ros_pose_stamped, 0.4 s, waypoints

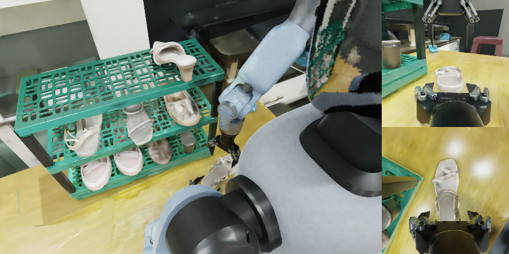R 310 -58 128, -4 7 -100, -91 -42 0, 91. L 283 -1 50, 40 -87 -28, -91 -42 0, 79. Camera -70 266 887, 59 -29 -75, -44 -90 0
right_pose: {position: {x: 0.3104, y: -0.0582, z: 0.1281}, orientation: {x: -0.842, y: 0.539, z: 0.035, w: 0.021}}
right_gripper: {position: 0.0907}
left_pose: {position: {x: 0.2829, y: -0.0008, z: 0.0495}, orientation: {x: 0.673, y: -0.433, z: 0.506, w: 0.323}}
left_gripper: {position: 0.0790}

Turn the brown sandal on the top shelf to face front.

right_pose: {position: {x: 0.3059, y: -0.0405, z: 0.0890}, orientation: {x: -0.843, y: 0.539, z: 0.000, w: 0.000}}
right_gripper: {position: 0.0917}
left_pose: {position: {x: 0.2558, y: 0.0595, z: 0.0604}, orientation: {x: 0.673, y: -0.432, z: 0.506, w: 0.324}}
left_gripper: {position: 0.0796}
